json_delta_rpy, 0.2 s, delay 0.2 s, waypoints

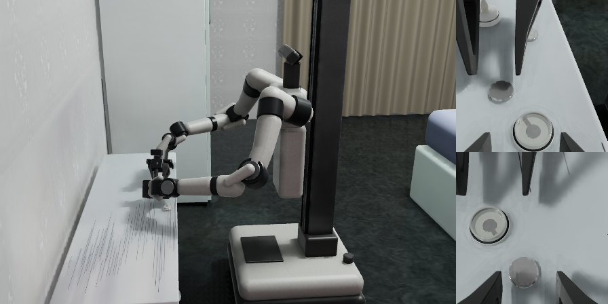R 531 -50 23, 10 74 -67, 99 -14 0, 31. L 517 25 27, -12 -89 -45, -99 13 0, 39. Base. Camera 416 1811 826, -8 -94 -34, -100 9 0

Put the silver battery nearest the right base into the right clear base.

{"right": {"position": {"x": -1.3, "y": 8.1, "z": -2.0}, "rotation": {"roll": 0.0, "pitch": 0.1, "yaw": 0.0}, "grip": 0.36}, "left": {"position": {"x": -4.8, "y": -9.6, "z": -12.0}, "rotation": {"roll": -0.4, "pitch": -0.2, "yaw": -0.2}, "grip": 0.43}}
